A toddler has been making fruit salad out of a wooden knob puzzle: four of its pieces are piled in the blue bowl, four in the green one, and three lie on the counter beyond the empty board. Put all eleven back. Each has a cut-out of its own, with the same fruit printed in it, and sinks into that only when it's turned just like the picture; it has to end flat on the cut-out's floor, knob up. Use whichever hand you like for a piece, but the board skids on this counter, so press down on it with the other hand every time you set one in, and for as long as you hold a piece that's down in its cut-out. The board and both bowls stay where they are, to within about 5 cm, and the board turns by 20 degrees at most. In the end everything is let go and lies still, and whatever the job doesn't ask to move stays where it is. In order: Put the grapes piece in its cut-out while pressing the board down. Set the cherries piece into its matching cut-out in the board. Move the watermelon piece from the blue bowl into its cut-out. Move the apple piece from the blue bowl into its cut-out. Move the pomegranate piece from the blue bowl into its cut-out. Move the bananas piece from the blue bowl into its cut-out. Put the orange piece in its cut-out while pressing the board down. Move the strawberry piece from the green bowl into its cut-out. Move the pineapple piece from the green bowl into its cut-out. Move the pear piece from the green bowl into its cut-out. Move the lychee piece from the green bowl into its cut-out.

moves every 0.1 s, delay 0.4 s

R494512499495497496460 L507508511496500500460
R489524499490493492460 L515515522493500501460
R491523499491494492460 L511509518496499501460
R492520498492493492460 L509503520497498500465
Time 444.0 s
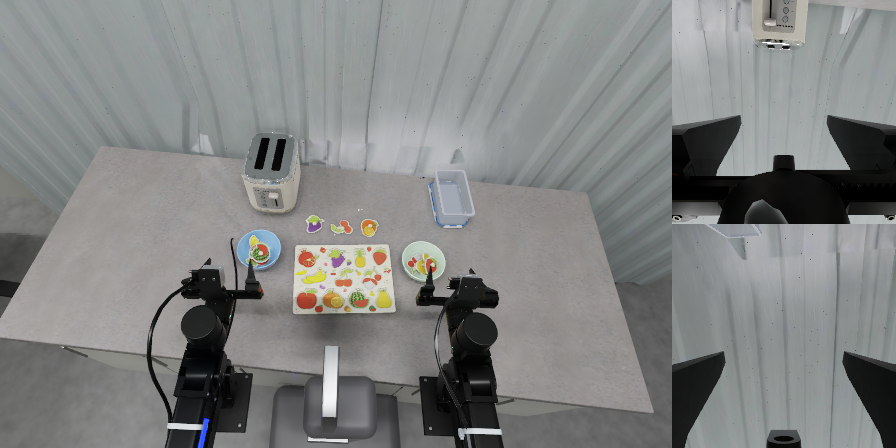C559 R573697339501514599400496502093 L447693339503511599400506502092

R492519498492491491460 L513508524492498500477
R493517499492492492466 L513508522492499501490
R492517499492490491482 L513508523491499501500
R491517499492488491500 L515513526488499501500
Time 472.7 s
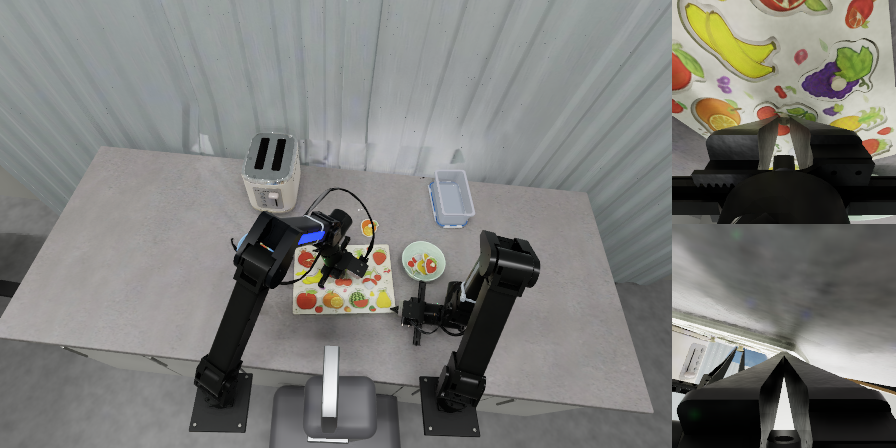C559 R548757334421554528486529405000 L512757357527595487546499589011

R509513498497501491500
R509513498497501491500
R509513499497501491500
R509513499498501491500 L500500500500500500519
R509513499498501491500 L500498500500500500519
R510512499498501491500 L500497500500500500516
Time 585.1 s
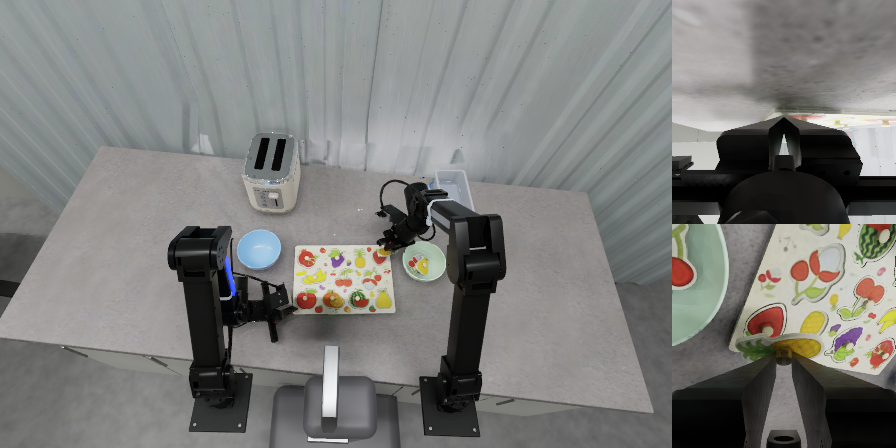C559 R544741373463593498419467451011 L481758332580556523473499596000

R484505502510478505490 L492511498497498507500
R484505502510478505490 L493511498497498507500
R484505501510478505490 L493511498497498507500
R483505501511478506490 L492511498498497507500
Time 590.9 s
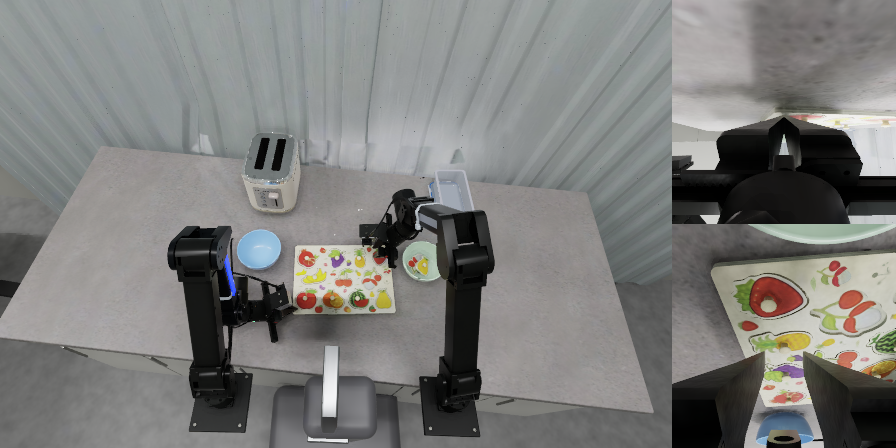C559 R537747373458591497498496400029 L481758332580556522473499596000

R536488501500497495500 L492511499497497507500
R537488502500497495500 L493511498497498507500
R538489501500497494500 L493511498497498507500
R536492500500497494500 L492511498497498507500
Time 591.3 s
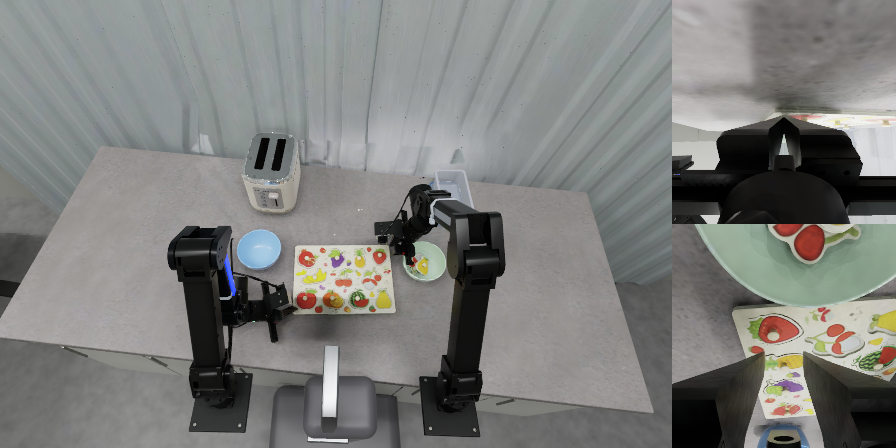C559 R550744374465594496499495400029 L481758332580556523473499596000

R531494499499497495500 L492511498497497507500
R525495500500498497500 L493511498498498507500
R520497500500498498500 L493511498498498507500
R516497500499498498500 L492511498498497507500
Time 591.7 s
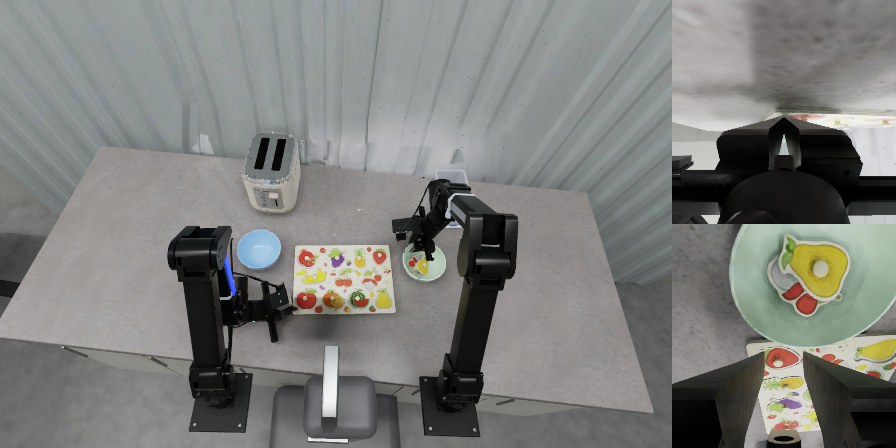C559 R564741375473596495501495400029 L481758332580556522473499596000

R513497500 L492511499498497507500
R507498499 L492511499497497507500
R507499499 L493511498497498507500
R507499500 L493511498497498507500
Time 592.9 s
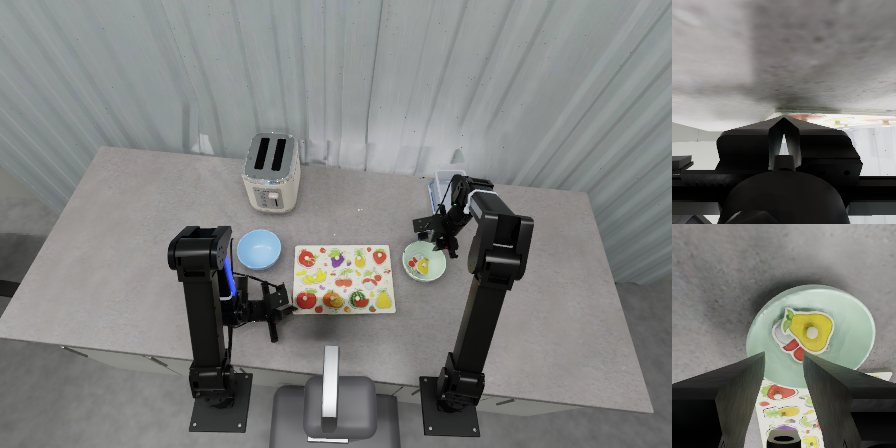C559 R579739376480598493502493400029 L481758332580556522473499596000

L492511499497497507500
L493511498497498507500
L493511498497498507500
L492511498497497507500
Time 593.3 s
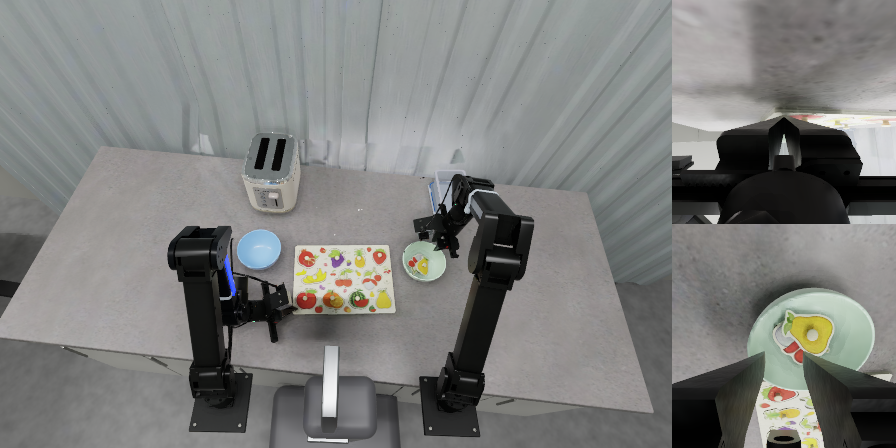C559 R579739376481598493503493400029 L481758332580556523473499596000

L492511499497497507500
L492511499497497507500
R497503495507496500495 L492511498497498507500
R494506489513491498495 L492511498497498507500
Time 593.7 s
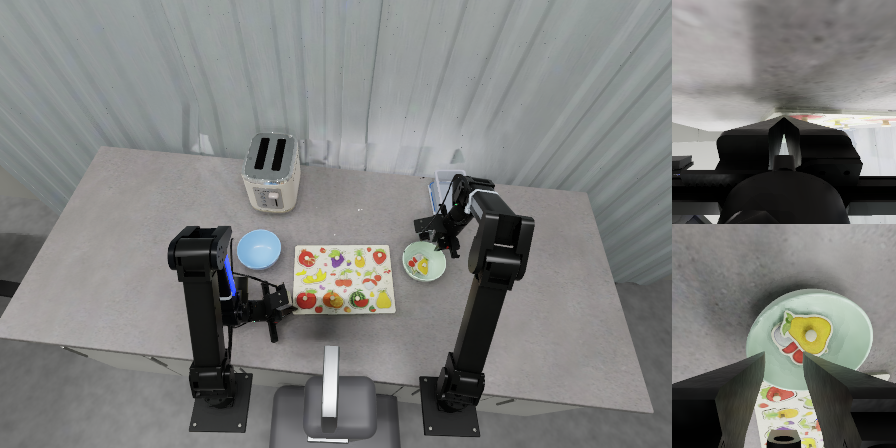C559 R580739376481598493503493400029 L481758332580556523473499596000

R494508490517488497500 L493511498497498507500
R495508496518488495500 L493511498498498507500
R497509498518488494500 L492511498498497507500
R498510498518488493500 L492511499498497507500
R499511498519488493500 L493511499497497507500
R499511499519488492500 L493511498497498507500
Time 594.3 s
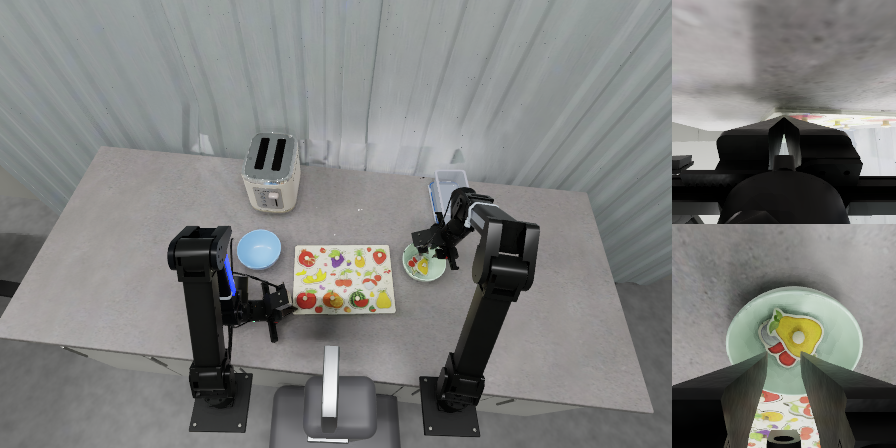C559 R578742370482598504513506401025 L481758332580556522473500596000

R498510502518489492500 L492511499497498507500
R498509504516490492500 L492511499497497507500
R500506505513493493500 L492511498498497507500
R500505505508496495500 L492511499498497507500
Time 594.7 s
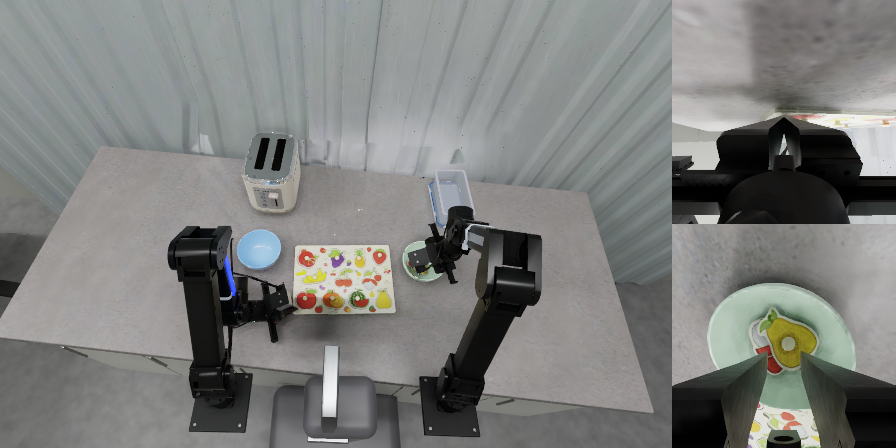C559 R576746367485597521529525407025 L481758332580556523473499596000

R500505505505498497500 L492511499497498507500
R499506503503499498500 L493511498497498507500
R499509501 L493511498497498507500
R498509501502500498500 L492511499498498507500
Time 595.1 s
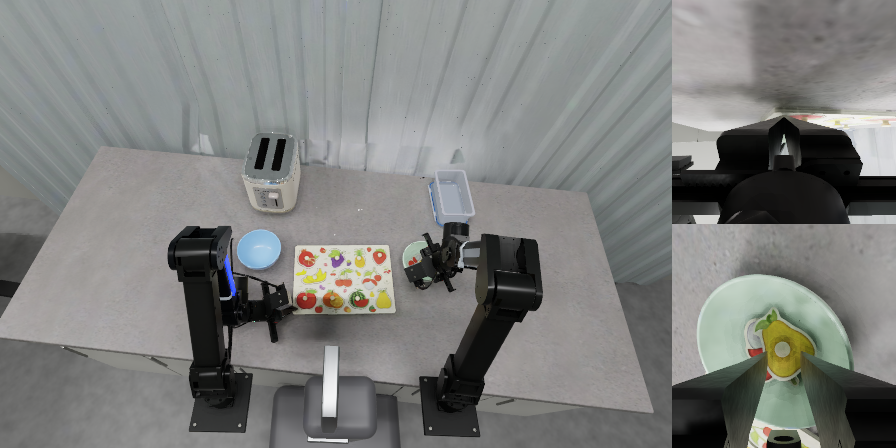C559 R575750366488593535541537416025 L481758332580556523473499596000

R499507501 L492511499498497507500
R500503500 L492511498498498507500
L493511498498498507500
L493511498498498507500
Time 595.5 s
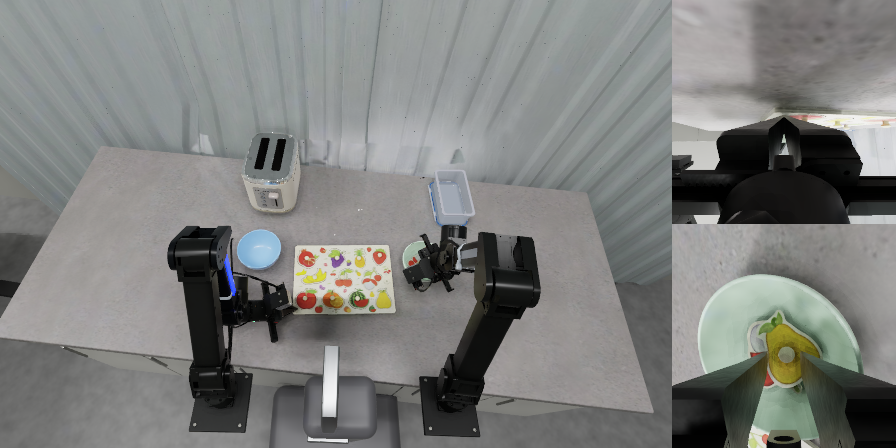C559 R574752367489592538543539418025 L481758332580556522473500596000

L492511498497497507500
L492511499497497507500
L492511498497497507500
L493511498498498507500
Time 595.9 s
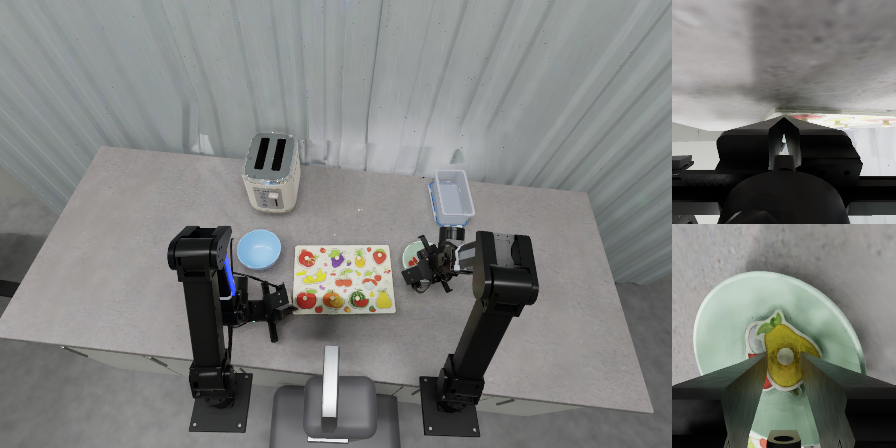C559 R574753367489592539544539419025 L481758332580556522473499596000

L493511498498498507500
R500500500500500500475 L492511499497497507500
R500500500500500500475 L492511499497497507500
R500500500500500500487 L492511498497497507500
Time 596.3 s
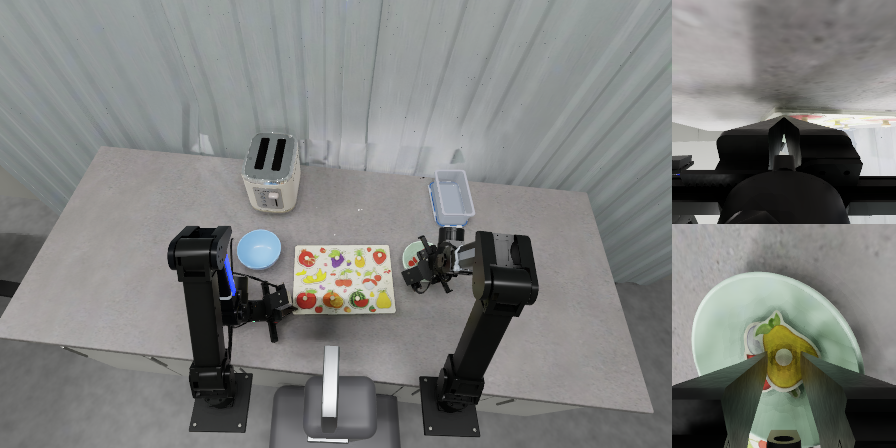C559 R574753367490592539543539419025 L481758332580556522473499596000

R500500500500500500489 L492511498497498507500
R500491500500500500489 L493511498498498507500
R499483499500500500489 L493511498498498507500
R496468497500498497490 L492511499498497507500
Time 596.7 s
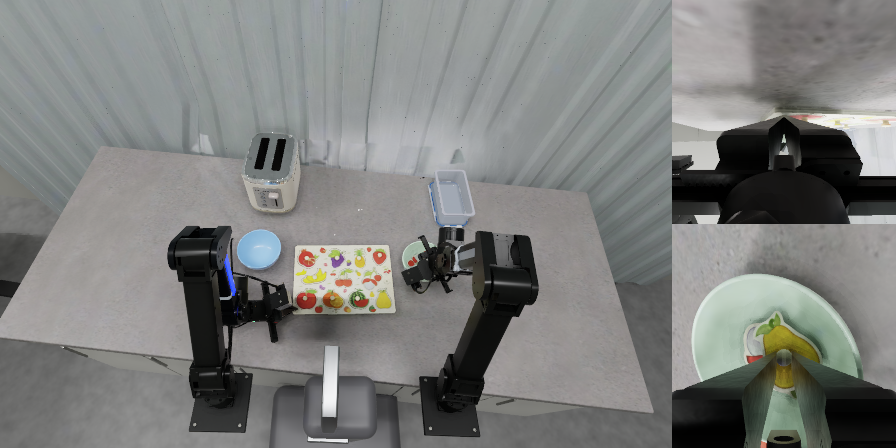C559 R574753367490591539543539419011 L481758332580556523473499596000

R493458495500496495490 L492511499497497507500
R484456487501492490490 L492511499497498507500
R477461479501489486490 L493511498497498507500
R472477474500488484490 L493511498498498507500
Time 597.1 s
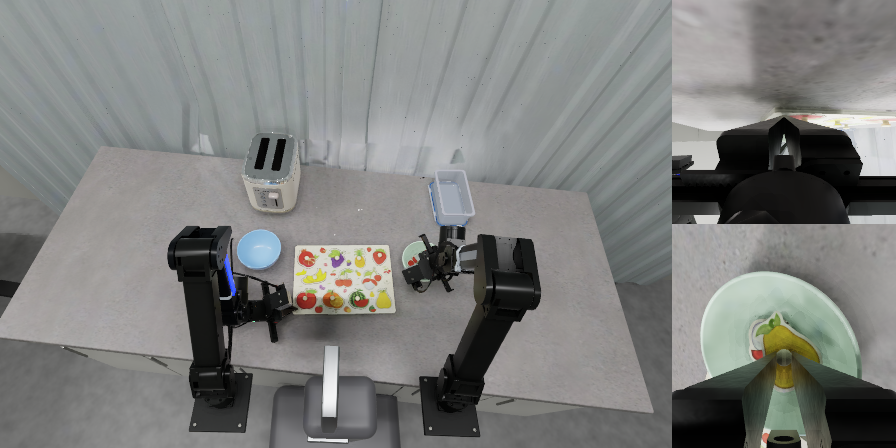C559 R574749367491592539544539419011 L481758332580555523473499596000

R474490474499489485490 L492511499498497508500
R478496477499491487490 L492511499498497507500
R478502479500492488490 L492511499498497507500
R476508479500492488490 L492511499498498507500
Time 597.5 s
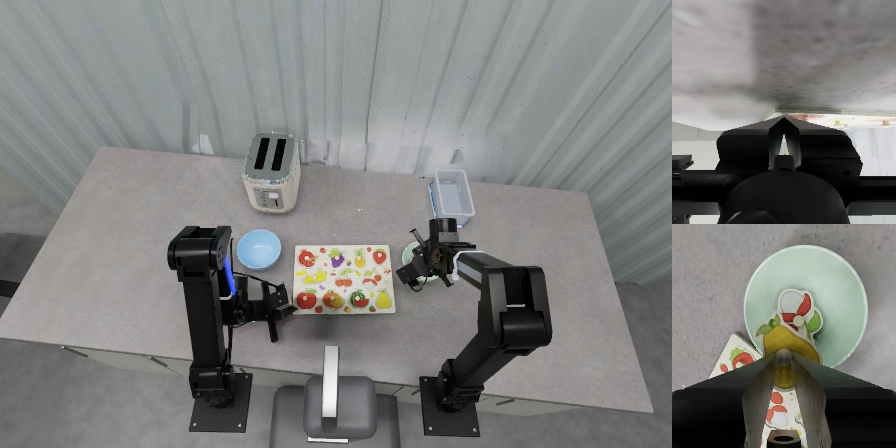C559 R567734362498591541557535426011 L481758332580555522473500596000

R478511481500493489490 L492511499497498507500
R480515485501493488490 L493511498497498507500
R481521485501493488490 L493511498498498507500
R482522486500493489490 L492511498498497507500
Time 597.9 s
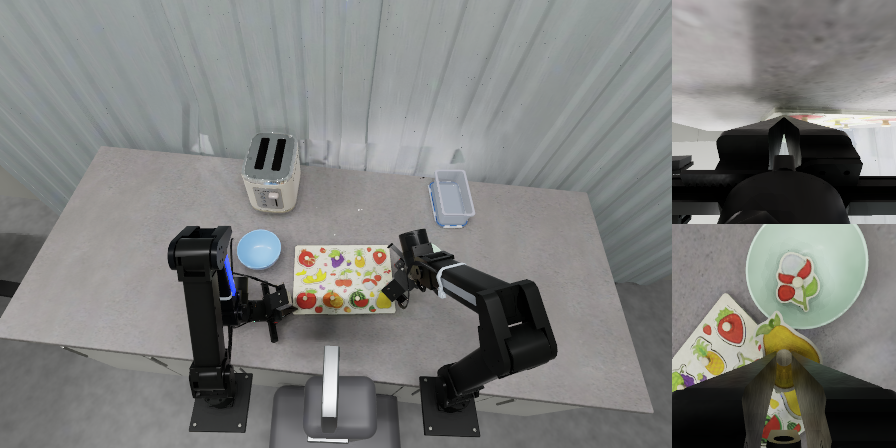C559 R557733353507591541572524434011 L481758332580556523473499596000

R486521491500494490490 L492511499498497507500
R489519495501496492490 L492511499497497507500
R493517496501497493490 L493511498497498507500
R494514498501497495490 L493511498497498507500
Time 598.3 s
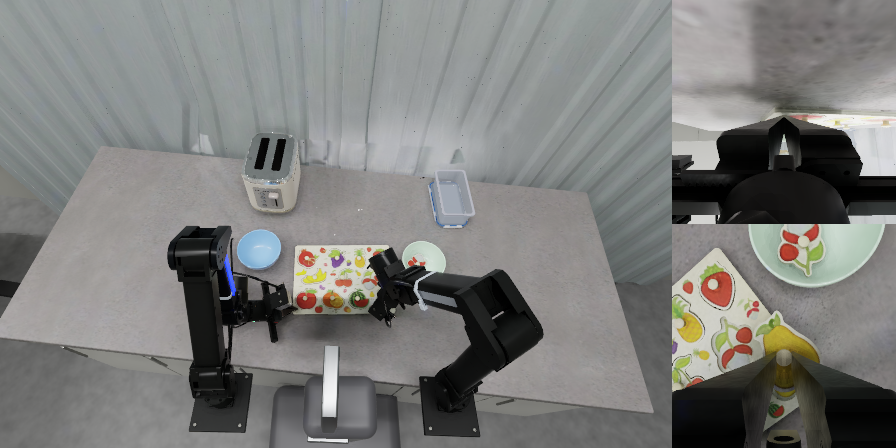C559 R549740345516589542581511443011 L481758332580555522473499596000

R495512498500497496490 L492511498497498507500
R496510499500498497490 L492511499497497507500
R498508500 L493511498497498507500
R498506501 L493511498498498507500
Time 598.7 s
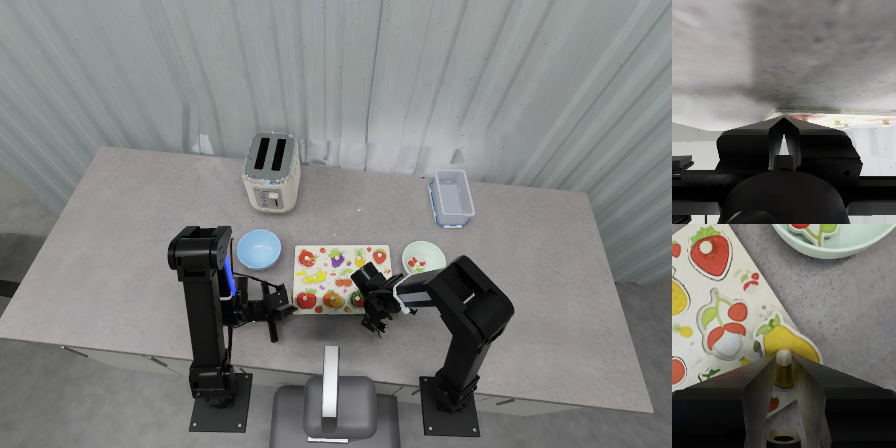C559 R545748342522588542586503449011 L481758332580555523473499596000

R498506502 L492511498498497507500
R498507501501499499490 L492511499498497507500
R498506501 L492511499497497507500
R499503500 L493511498497498507500
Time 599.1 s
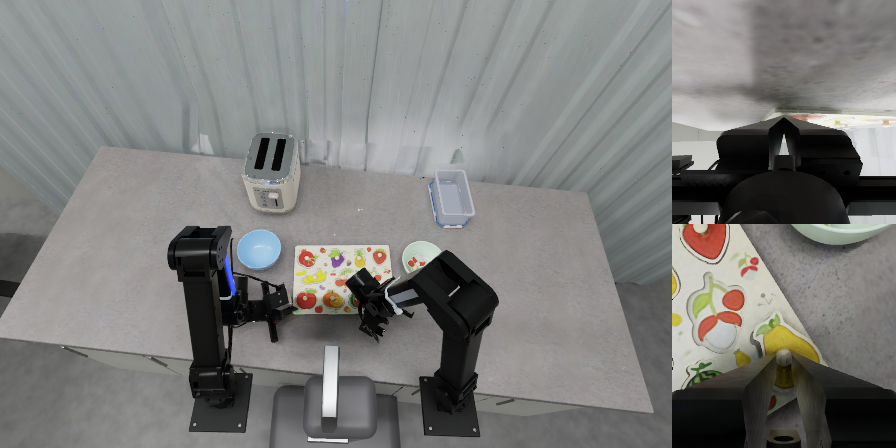C559 R543752341524587542587500451011 L481758332580555522473499596000

R500501500 L493511498497498507500
L492511498497497507500
L492511499497497507500
L492511499497497507500
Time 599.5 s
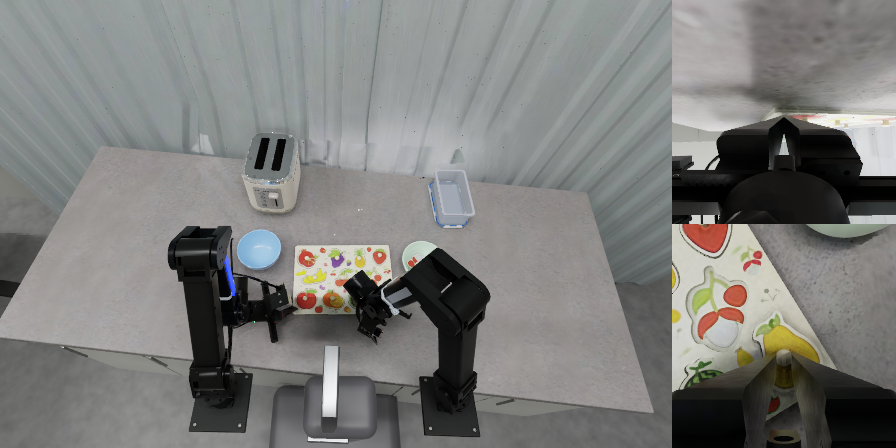C559 R542754341524587543587500451011 L481758332580555523473499596000

L493511498497498507500
L492511498497498507500
L492511498497497507500
L493511498497498507500
L493511498498498507500
R500502500 L492511498497497507500
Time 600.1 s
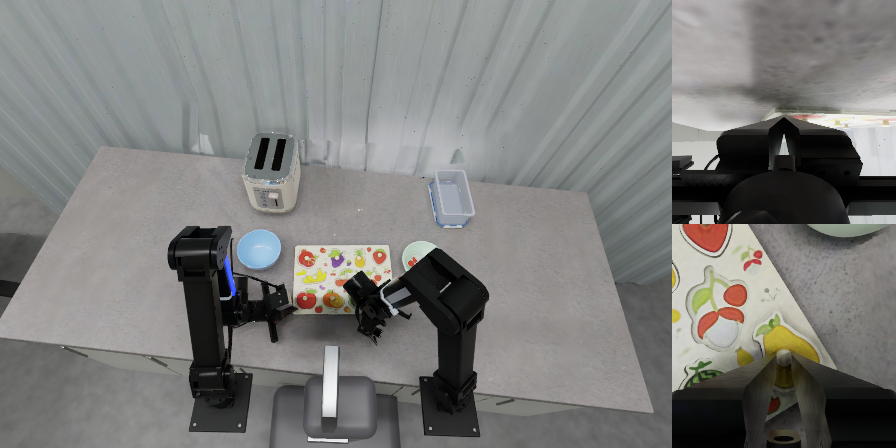C559 R542754341524587543587500451011 L481758332580555523473499596000

R500503500 L492511499498497507500
R499503501 L492511499498498507500
R498503501 L493511498497498507500
R498505501 L493511498497498507500
R498506501 L492511498497497507500
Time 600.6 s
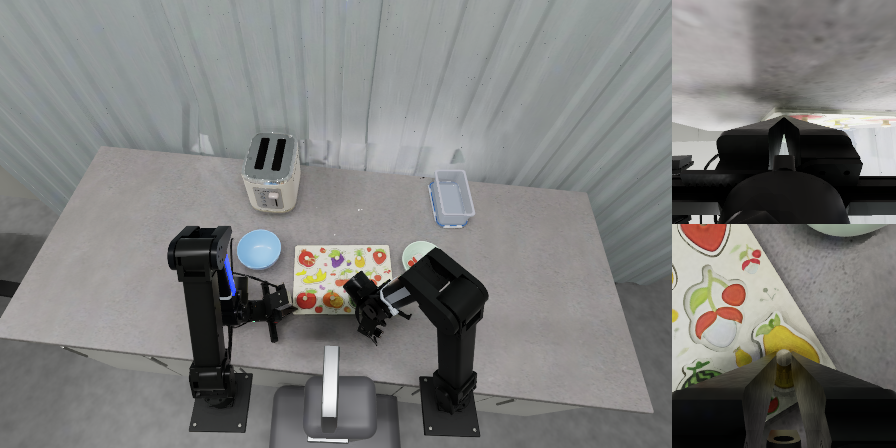C559 R543755341525587543587499451011 L481758332580556523473499596000

R499504501 L492511499497497507500
R499503499 L492511499497497507500
R498503498 L492511498497498507500
R498502499 L492511498498498507500
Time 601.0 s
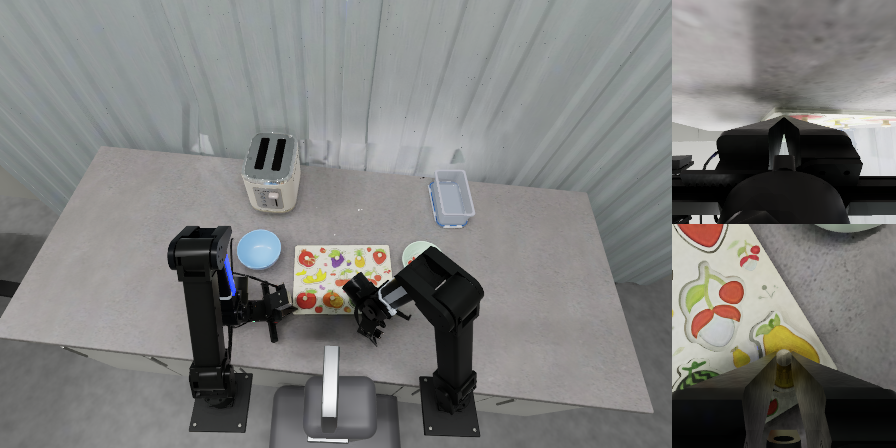C559 R543756341526586544587499451011 L481758332580555522473499596000

R499502499 L493511498498498507500
R499502498 L493511498498498507500
R499502498 L492511499498497507500
R498502499 L492511499498497507500
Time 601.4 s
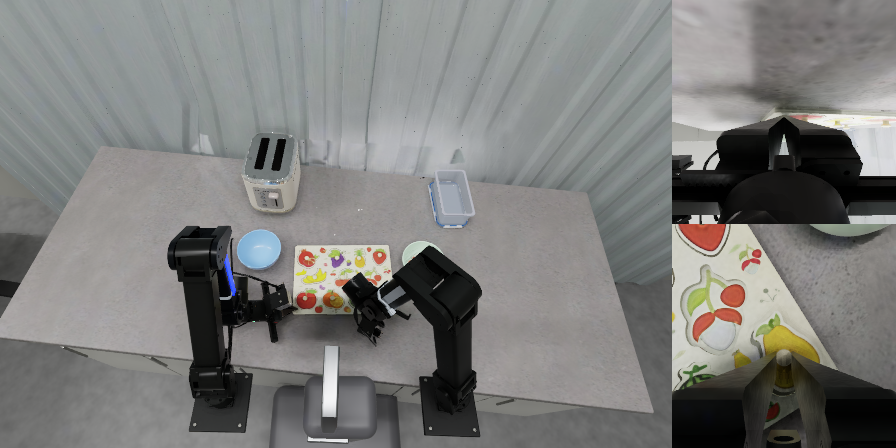C559 R543756342526586545587499451011 L481758332580555522473500596000

R499499499 L492511499497497507500
R498495498 L493511498497498507500
R498495498 L493511498497498507500
R499496499 L492511498497497507500
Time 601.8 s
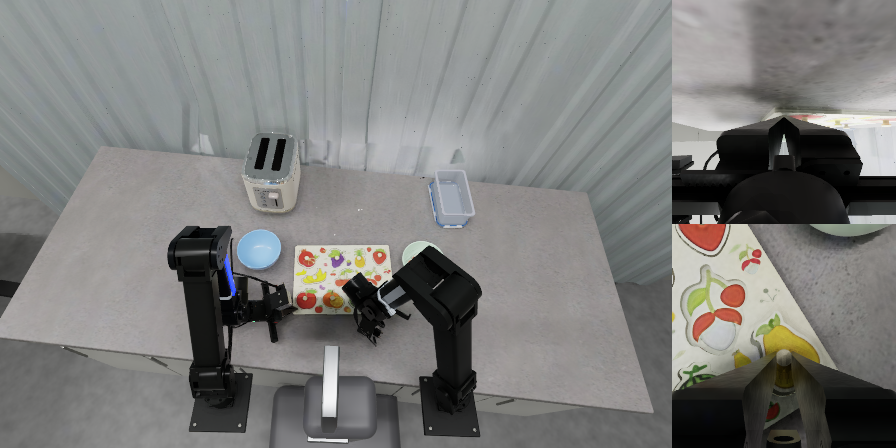C559 R543756342526586545587499451011 L481758332580555523473499596000

R500497501501501500490 L492511499497497507500
R499498501 L492511499497497507500
R499498501 L492511498497498507500
R498498502 L493511498497498507500
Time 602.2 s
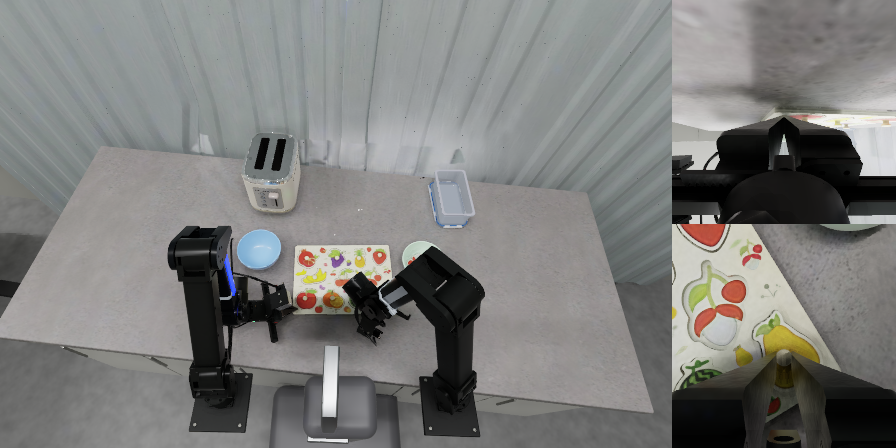C559 R542756341524587543587500451011 L481758332580555523473499596000

R499501502 L493511498497498507500
R499503502 L492511498498497508500
R499503501 L492511499498497508500
L492511499498497507500
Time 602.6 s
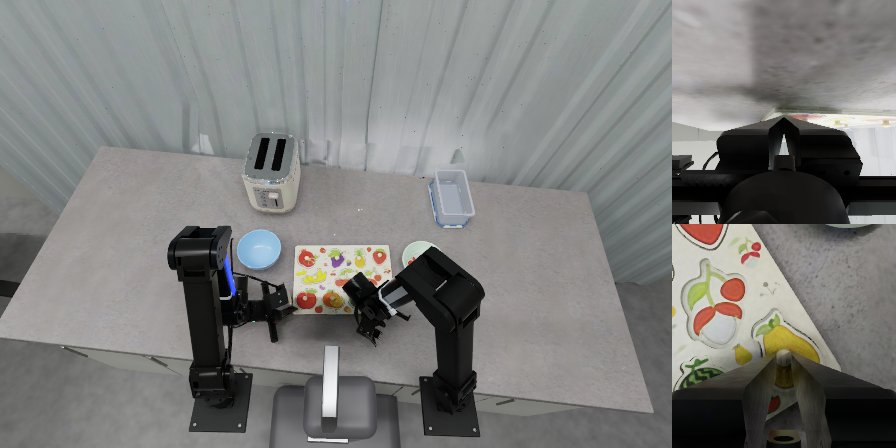C559 R542756341524587543587500451011 L481758332580555522473500596000

L492511499497497507500
L492511499497497507500
L492511499497498507500
L492511499497498507500
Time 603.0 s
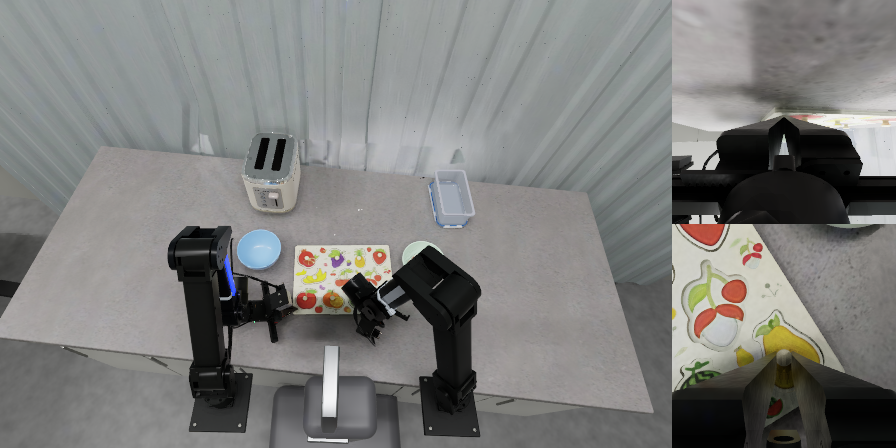C559 R542757341525587544587500450011 L481758332580556523473499596000

L493511498497498507500
L493511498498498507500
L492511499498497507500
R500500500500500500520 L492511499498497507500
R500499500500500500520 L492511499498497507500
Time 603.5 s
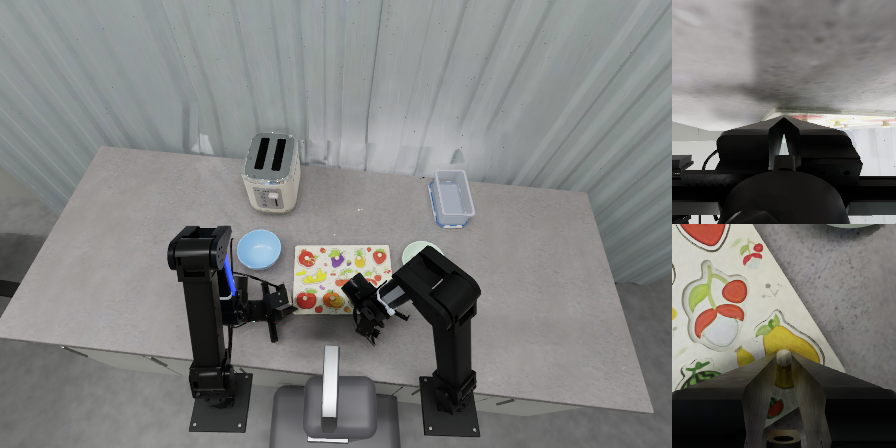C559 R542757341525586544587500450011 L481758332580556522473500596000

R501498500500500500516 L492511499498498507500
R502496501 L492511499498498507500
R502490501 L493511498497498507500
R502484502 L493511498497498507500
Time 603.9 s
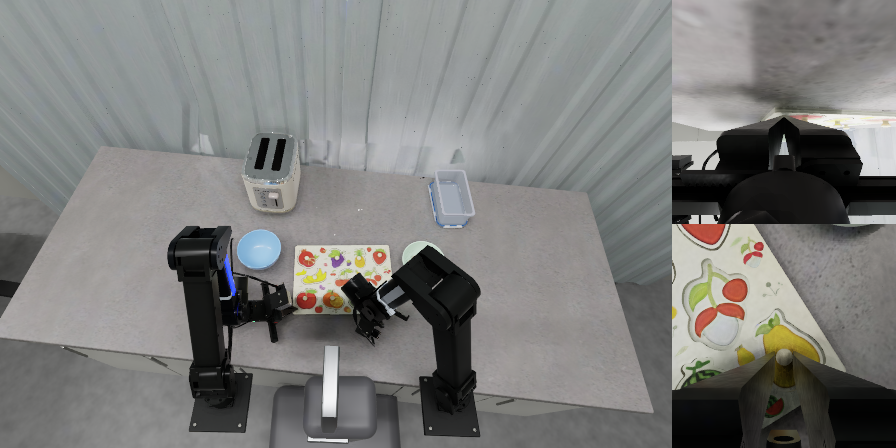C559 R541757341524587544587501451021 L481758332580555523473499596000

R506479505501501501500 L493511498497497507500
R510476507499501502500 L492511499497497507500
R520477513495500505500 L492511499498497507500
R526480517491499507500 L492511499498498507500
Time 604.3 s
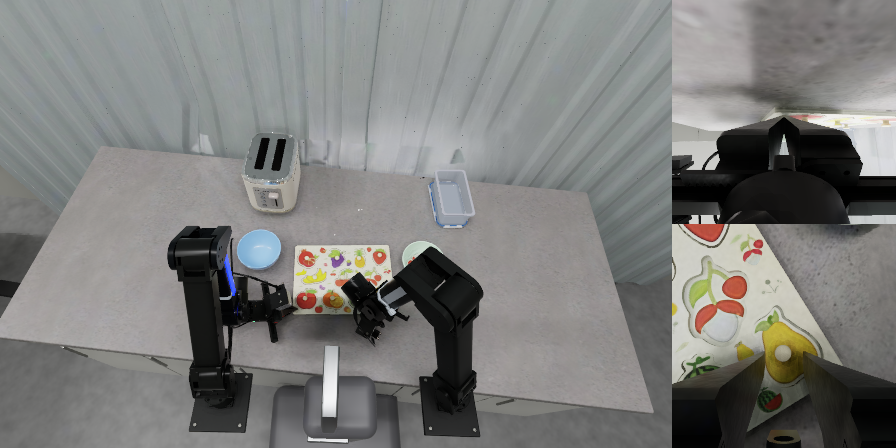C559 R542755341524587543587500451029 L481758332580555522473499596000

R522485515492499506500 L492511499498498507500
R521488515492498507500 L493511498497498507500
R525489517490498509500 L493511499497498507500
R524490517491498508500 L492511499497497507500
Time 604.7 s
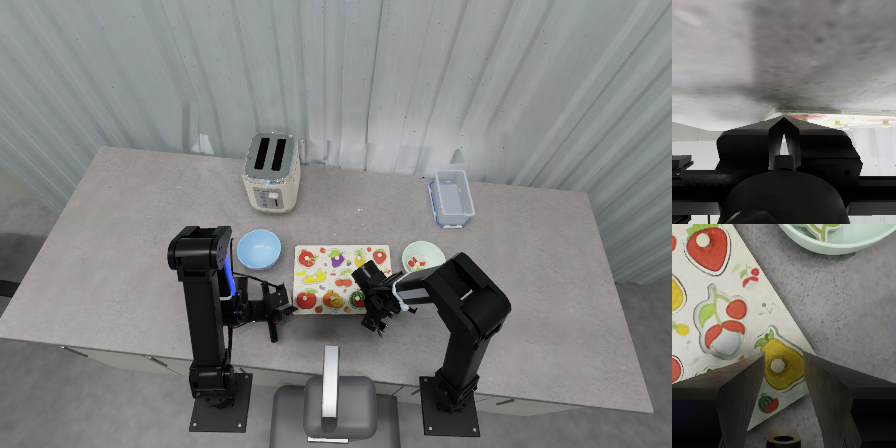C559 R546748344520590538586503448029 L481758332580555523473499596000

R523490517491497508500 L492511499498497508500
R526492516489498509500 L492511499498498508500
R525493514490499507500 L492511499498497508500
R524494514489498508500 L492511499498497507500
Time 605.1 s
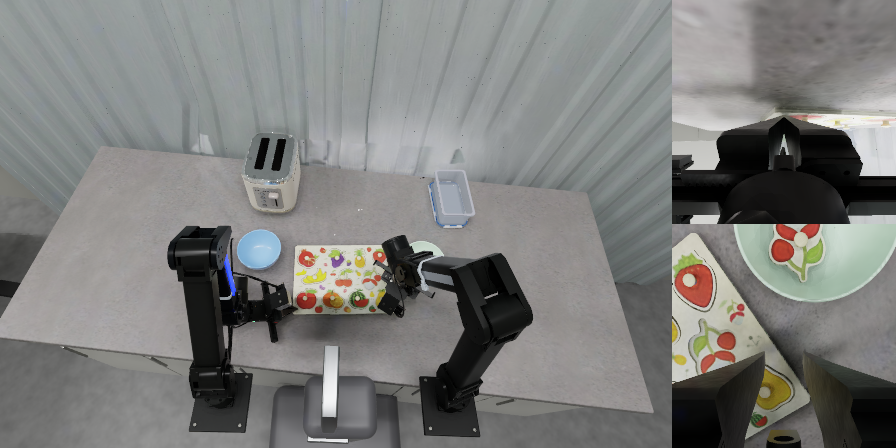C559 R555744350509596527584507447029 L481758332580555522473500596000

R525495514488497509500 L492511499498497507500
R525496513490499508500 L492511499497498507500
R521497509491498507500 L492511499497498507500
R517498507491498506500 L492511499497498507500
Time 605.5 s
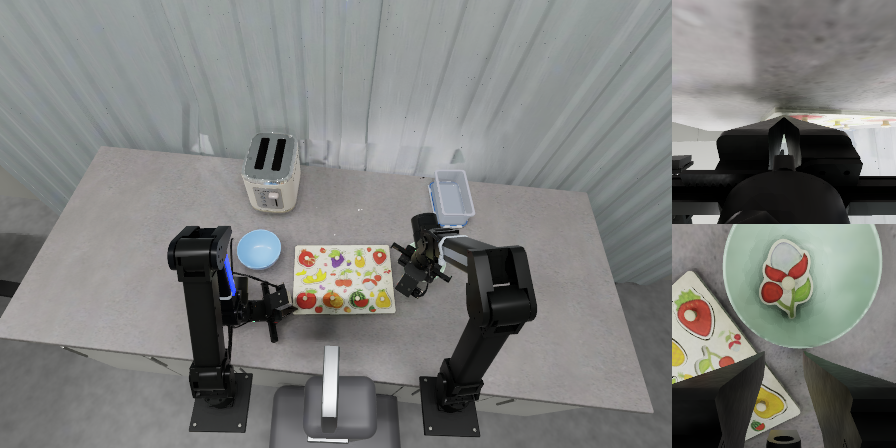C559 R563741358498599515584510446029 L481758332580556523473499596000

R518497507493499505500 L493511498498498507500
R515498504494499504500 L493511498498498507500
R512499503495499503500 L492511499498497507500
R510500502496499502500 L492511499498497507500
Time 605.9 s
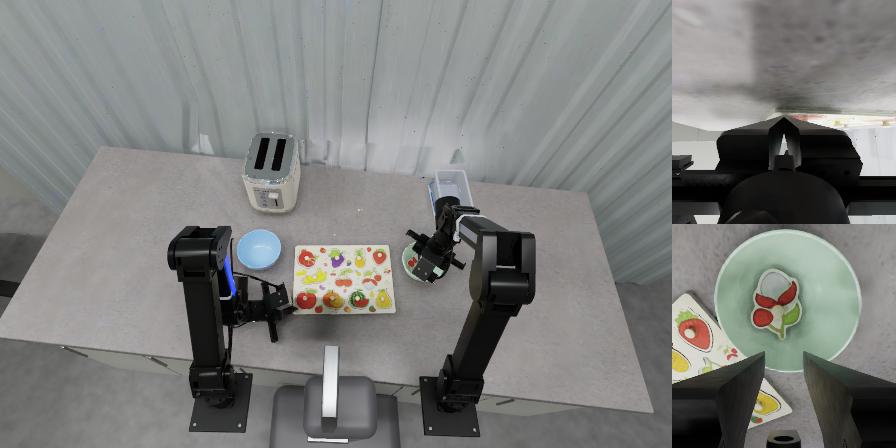C559 R571739364487599504583513445029 L481758332580556522473500596000

R508500501497499501500 L492511499498498507500
R508500501 L493511499498498507500
R509500502497499500500 L493511498498498507500
R510500502 L492511499498497507500
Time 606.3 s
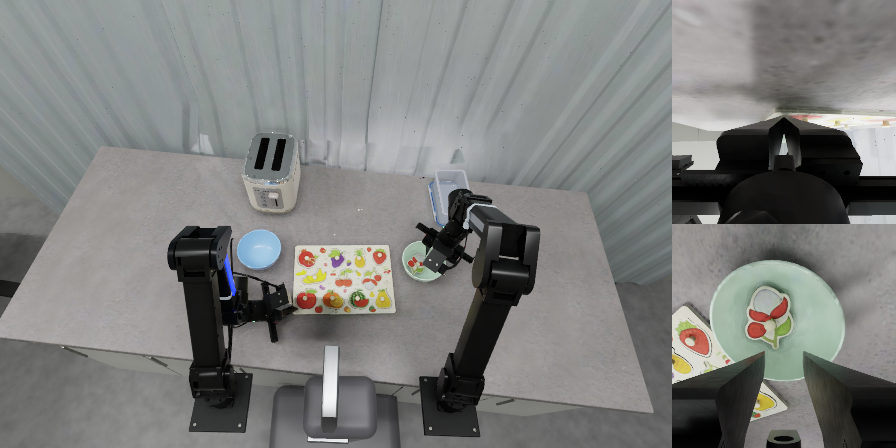C559 R576739367482598497582514444029 L481758332580556522473500596000

R508501500 L492511499498497507500
R505500499 L492511499497498507500
R503500499 L492511499497498507500
R503500499 L493511498497498507500
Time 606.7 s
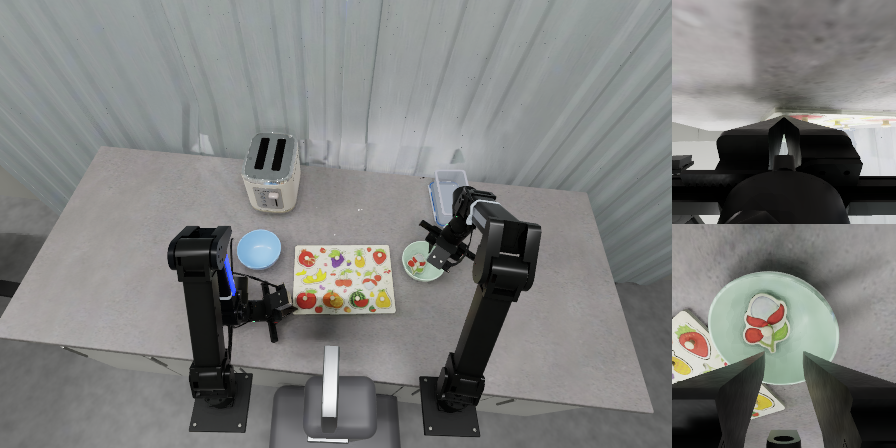C559 R578739368480598495582514444029 L481758332580555522473499596000

R503501498 L493511498498498508500
R503500498 L492511499498497508500
R502500498 L492511499498497508500
L492511499498497507500
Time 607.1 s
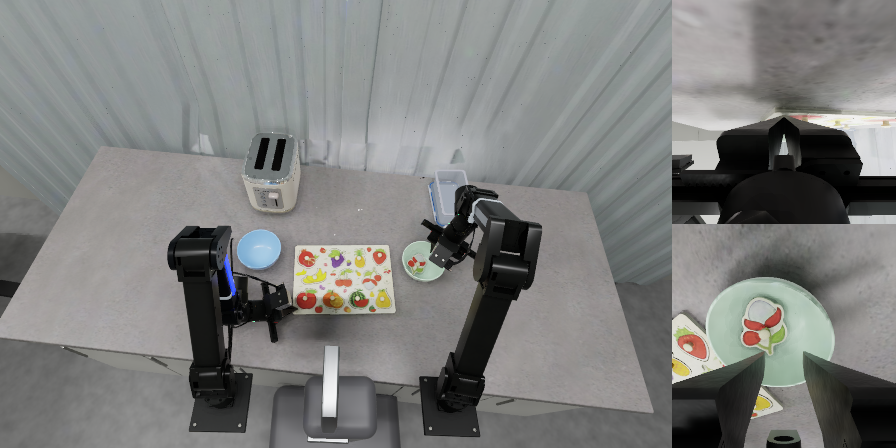C559 R579739369480598495582514445029 L481758332580555522473500596000

L492511499497497507500
L492511499497497507500
L492511499497497507500
L492511499497497507500
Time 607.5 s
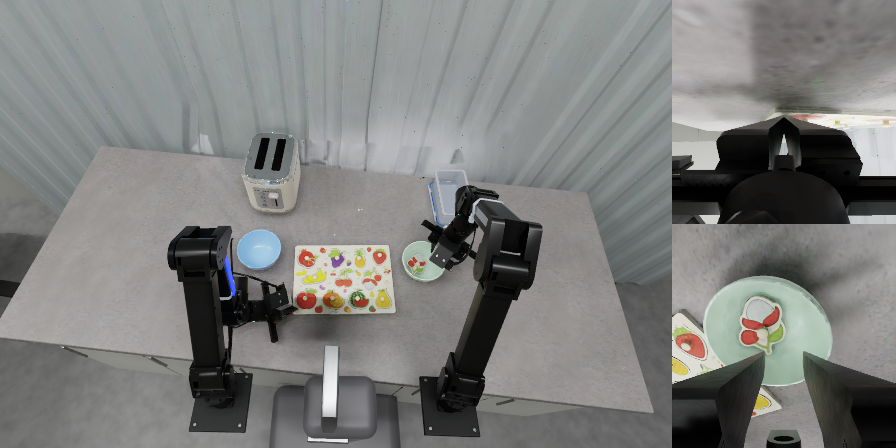C559 R580739368480598494582513445029 L481758332580556523473499596000

L492511499497498507500
R492507500505502499495 L492511499498498507500
R483514501510504498495 L493511498498498507500
R480519503515506497500 L493511499498498507500
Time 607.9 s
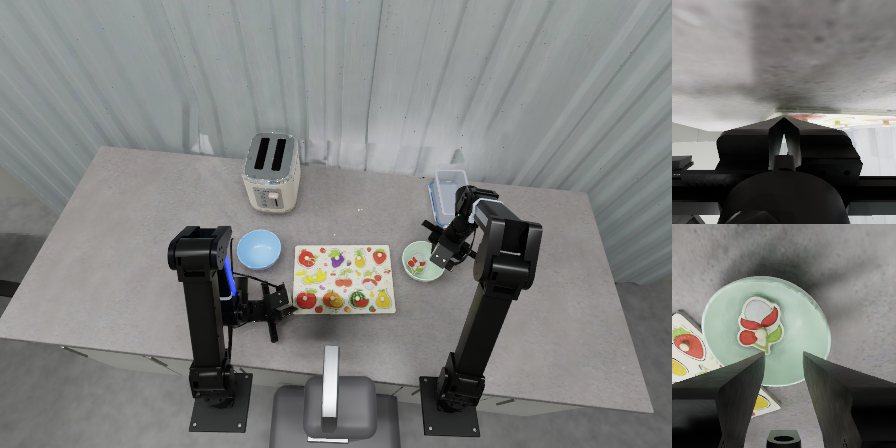C559 R580739368481598494582513445029 L481758332580556523473499596000

R484519508517507497500 L492511499498497507500
R492512509513506497500 L492511499498497507500
R494510509512505498500 L492511499498497507500
R495509508511505498500 L492511499497498507500
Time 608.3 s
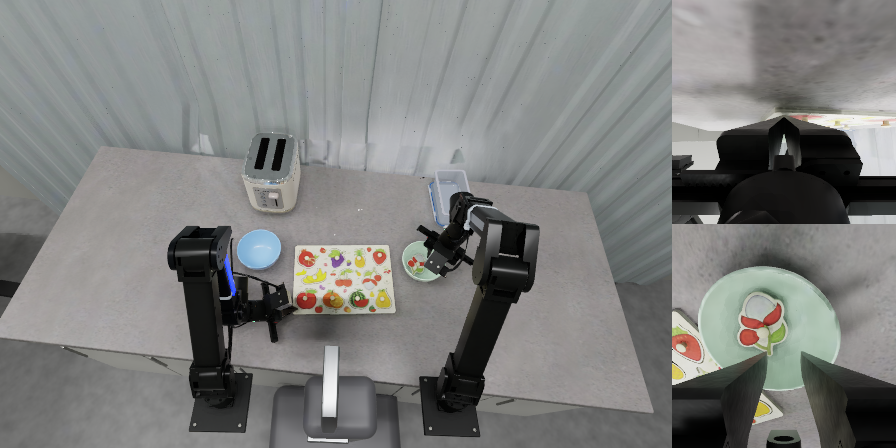C559 R576743366482598500582515444026 L481758332580556522473500596000

R494510506510504499500 L493511499497498507500
R495508507509504499500 L493511498497498507500
R497503506506503499500 L492511499498497507500
R498502506504502500500 L492511499498497507500
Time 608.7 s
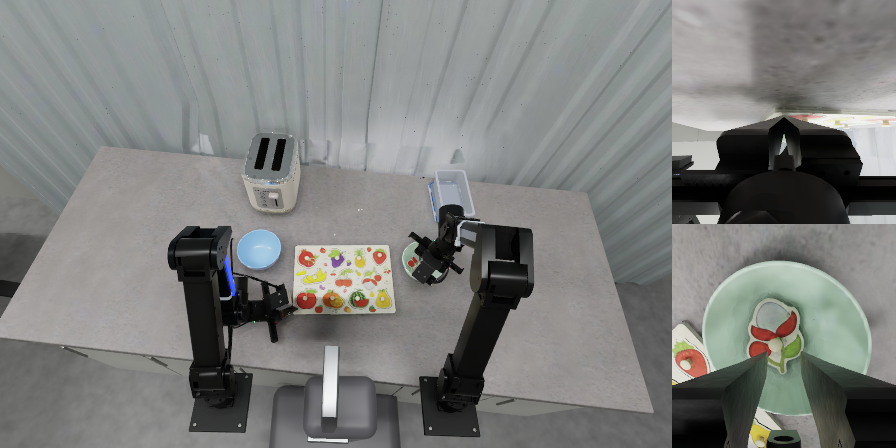C559 R572749367486598515579520442025 L481758332580555523473499596000

R498504505503501500500 L492511499498497507500
R497507503 L492511499498498507500
R497508502 L492511499498498507500
R497507502 L493511498497498507500
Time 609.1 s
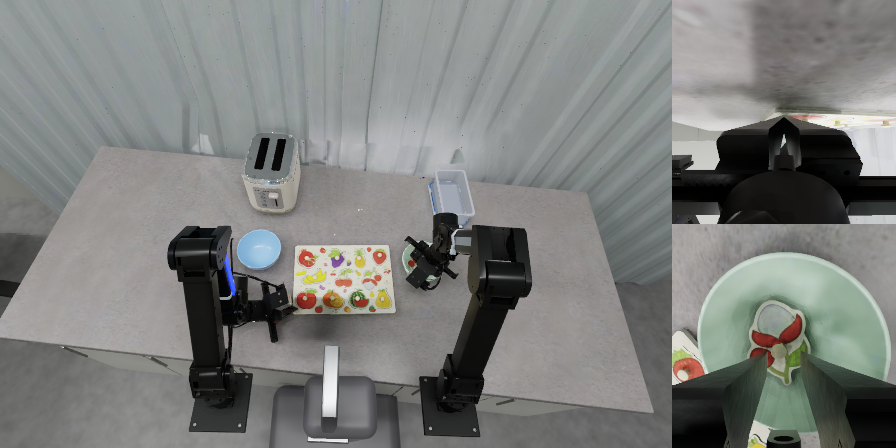C559 R571752368488597522578523441025 L481758332580555522473500596000

R498504502 L493511498497497507500
R499502501 L492511499497497507500
L492511499498497508500
L492511499498498507500
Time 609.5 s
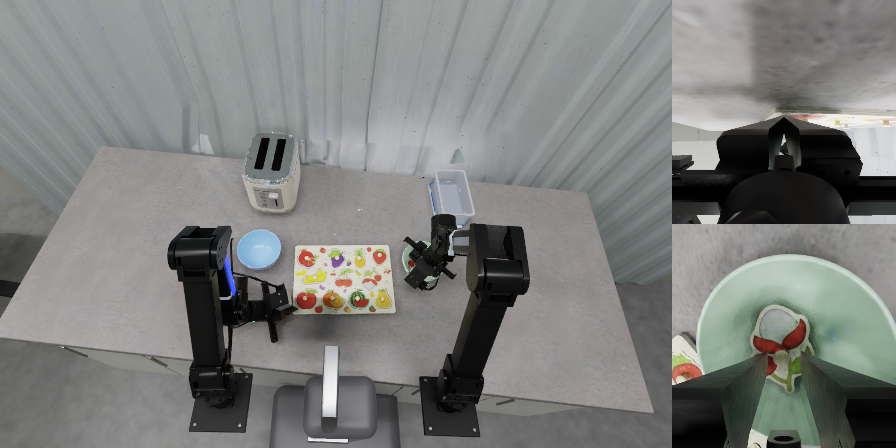C559 R570754369488597523578524442025 L481758332580555522473499596000

L492511499498497507500
L492511499497498507500
L493511499497498507500
L493511498497498507500
